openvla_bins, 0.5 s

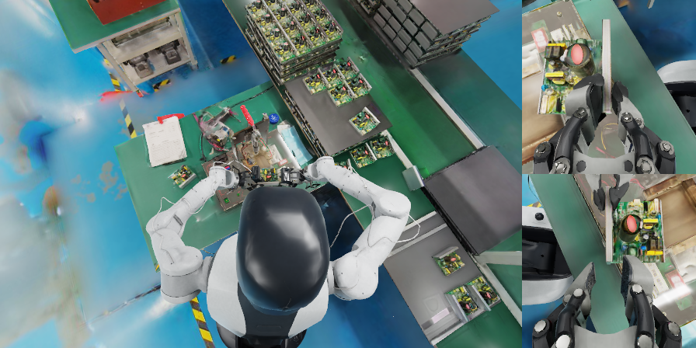R 107 35 1169, -75 23 62, -4 -95 30, 31. L 2 50 1199, 84 12 52, 5 95 -31, 8. Camera 1299, 1 -31 -95

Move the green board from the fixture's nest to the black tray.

111 133 142 128 128 128 69 128 128 128 128 128 128 0
